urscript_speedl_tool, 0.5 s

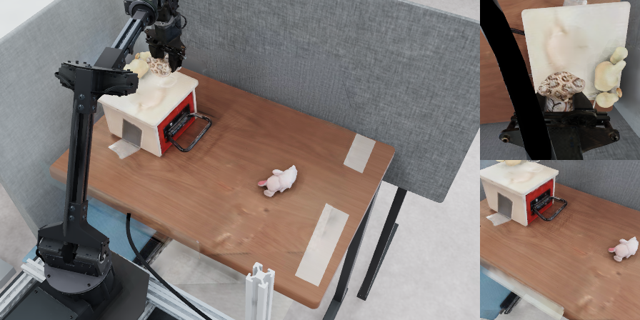R -147 669 835, -1 100 0, -81 -1 59, 33. Camera 835, 0 76 65, 100 0 0

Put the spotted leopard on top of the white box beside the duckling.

speedl(in_tool([0.003, 0.009, 0.001, 0.00, 0.00, 0.00]), a=5)
rq_move(255)
